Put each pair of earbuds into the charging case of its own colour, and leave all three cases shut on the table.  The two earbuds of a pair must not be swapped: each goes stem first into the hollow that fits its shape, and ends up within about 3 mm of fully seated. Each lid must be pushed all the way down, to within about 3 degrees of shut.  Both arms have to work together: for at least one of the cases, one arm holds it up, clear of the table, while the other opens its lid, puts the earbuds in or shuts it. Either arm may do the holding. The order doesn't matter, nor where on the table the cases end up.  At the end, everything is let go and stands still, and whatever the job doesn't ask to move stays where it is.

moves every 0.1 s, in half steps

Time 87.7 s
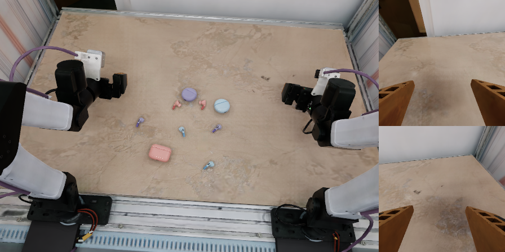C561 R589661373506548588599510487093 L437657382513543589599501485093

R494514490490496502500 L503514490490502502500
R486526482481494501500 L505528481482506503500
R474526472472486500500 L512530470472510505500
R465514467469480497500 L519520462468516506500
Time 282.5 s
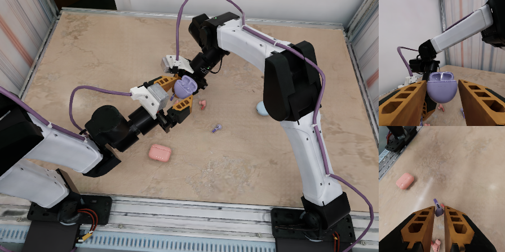C561 R491661366439573469469515594014 L498625344575484564566512426049

R571436527509528484500 L529514503495498504500
R576436523509528484500 L531510503496496501500
R582440517508530482500 L533512502496496501500
R594438514506534478500 L543528500493498505500
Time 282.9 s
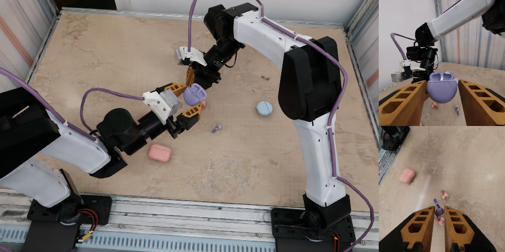C561 R502656368442577476481516597014 L504630342578489562563512423049

R575442515509528484500 L530520505495496504500
R576440513510530483500 L531514507496494501500
R582442506510532481500 L536512505496494501500
R593442502508534477500 L546524501495496504500
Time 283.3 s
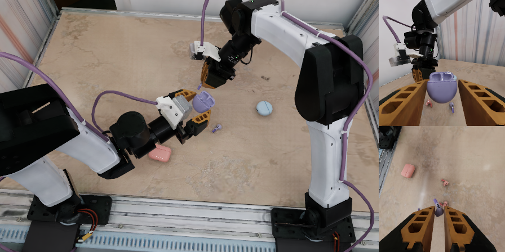C561 R512651368445582483494517598014 L509634341580494560560512421049

R602434502511538478500 L548528502495496504500
R606434496513540478500 L550530506494494502500
R603440487510538477500 L551526508494494502500
R598442482512538476500 L555522513495492498500
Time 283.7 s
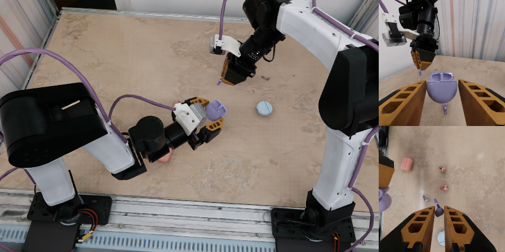C561 R526645367451587493511514598014 L518640340581499559558513420049

R597446478514540475500 L558518516494492496500
R595450473512540476500 L558522516494490496500
R593450469514540475500 L559522519493490494500
R592450467516542476500 L565524523493488492500
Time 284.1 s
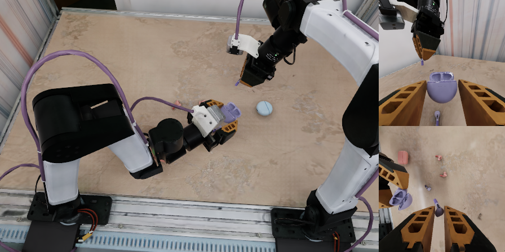C561 R537640362459591502527510596014 L528644341581500559559511420049

R587456463516540476500 L562524527493488492500
R584458458517540478500 L566524530492488490500
R579462455517540478500 L566526532491488488500
R566472465515534483500 L555522530492488490500
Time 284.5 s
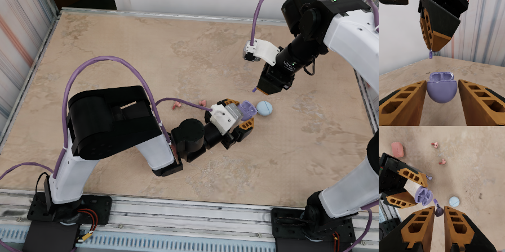C561 R547636353468594510540504591014 L539647344579497561561507421049

R553484472511530485500 L542524524493490492500
R544500476505526485500 L533520519493490494500
R533516480499520487500 L526518516494492496500
R525518488499516487500 L517516510495492498500
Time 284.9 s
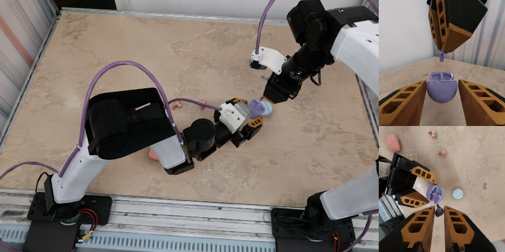C561 R551638348473596509547505588014 L544649346578495562562504422049

R517510495503512490500 L507514508496494500500
R514508499503510490500 L505514507496494500500
R512508502501508493500 L505514507496494500500
R510512503501506491500 L505514507496494500500
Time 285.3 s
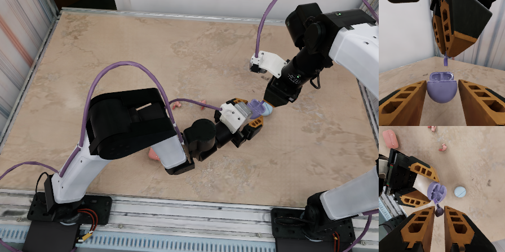C561 R551640347475596507549506587014 L544649347578495562563504422049

R510512503501506491500 L505512507496494500500
R509516501499506492500 L502510506496494500500
R508518499499506492500 L501508504
R506516500499504492500 L501508502
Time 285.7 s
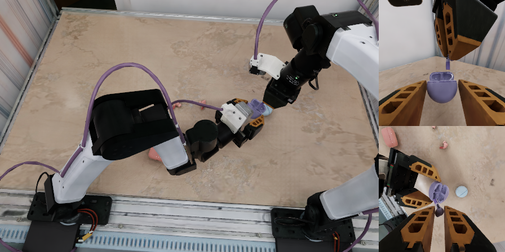C561 R551641347475597505549508587014 L545650347576495564564502424049

R507514501501504491500 L501508502
R506512504501504491500 L500508500
R508508503503506492500 L500506500
R509506505503506492500
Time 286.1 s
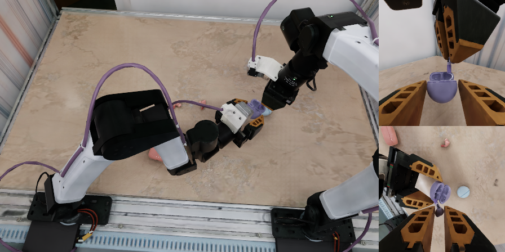C561 R551643346476597503548510587014 L545650348576496565565502424049

R510504504503506492500
R510502504506506493500
R509502505506506493500
R509502505504504494500
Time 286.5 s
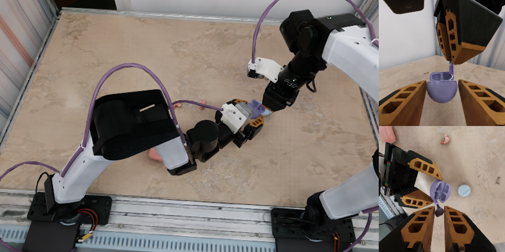C561 R552644346478598502549510586014 L545651348576496565565502424049

R504496509507504497500
R502494510508502499500
R499494509506500500500
R500492504
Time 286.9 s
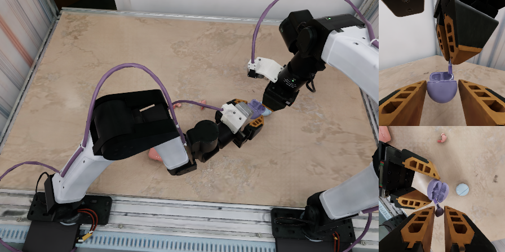C561 R552644347480598504551507586014 L545651348576496565565502424049

R499492503
R498492501
R498492501
R498492501
R498494501
hold
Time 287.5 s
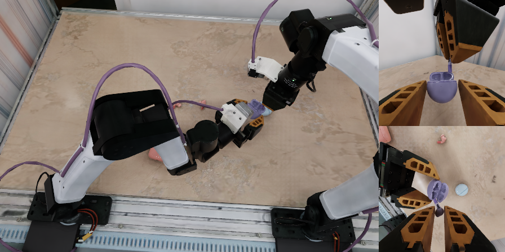C561 R552644347479598505550506586014 L545651348576496565565502424049

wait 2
R496502501498500501500
R493506505
R491510506496500500500
R492512507
R495512509494502500500
R496514510494502500500
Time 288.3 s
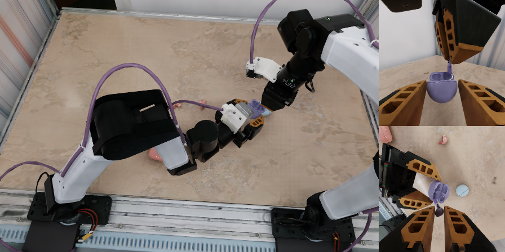C561 R551644346479598505550506587014 L545651348576496565565502424049

R495516509493502499500
R492520507491502499500
R491520506491502499500
R491522506491502499500
